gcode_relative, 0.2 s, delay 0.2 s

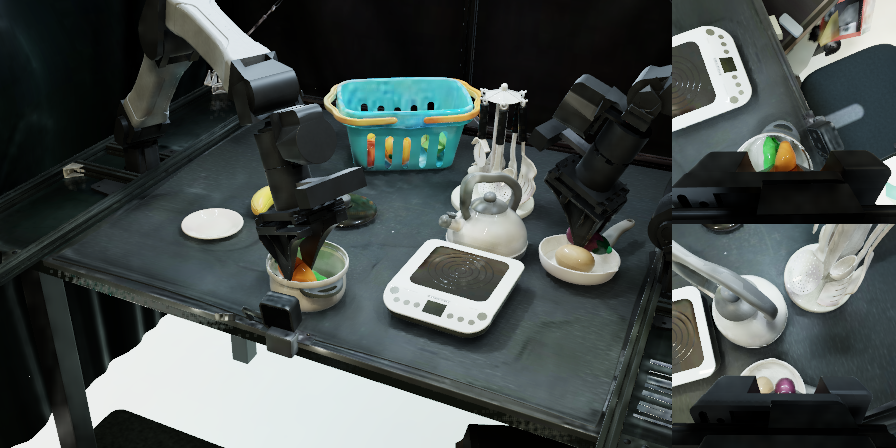R 18 -327 42, 14 38 -92, 94 -33 0, 24. L -240 17 52, -17 -37 -91, -91 41 0, 30. Camera -1070 -435 656, 79 37 -49, 42 -91 -1

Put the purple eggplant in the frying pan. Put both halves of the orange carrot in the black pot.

T1 G91 G1 X0.0 Y0.0 Z0.0 A0.0 B0.0 C0.0 S38.4
T2 G91 G1 X-0.6 Y-0.2 Z-1.9 A0.2 B0.1 C0.0 S45.3
